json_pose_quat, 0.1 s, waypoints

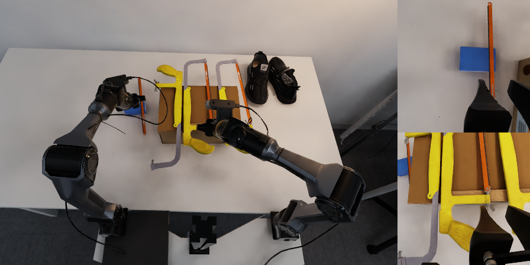R 277 -46 202, 53 14 -84, 4 -99 -14, 32. L 412 279 127, 46 3 -89, 21 -98 8, 35. Camera -105 16 886, 46 -1 -89, 2 -100 2
{"right": {"position": [0.277, -0.046, 0.202], "rotation": [0.073, -0.958, 0.003, -0.277], "gripper": 0.032}, "left": {"position": [0.412, 0.279, 0.127], "rotation": [0.013, 0.965, 0.110, 0.239], "gripper": 0.035}}

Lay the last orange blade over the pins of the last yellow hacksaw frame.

{"right": {"rotation": [0.077, -0.959, 0.003, -0.274], "gripper": 0.031}, "left": {"position": [0.424, 0.267, 0.103], "rotation": [0.031, 0.958, 0.104, 0.265], "gripper": 0.036}}
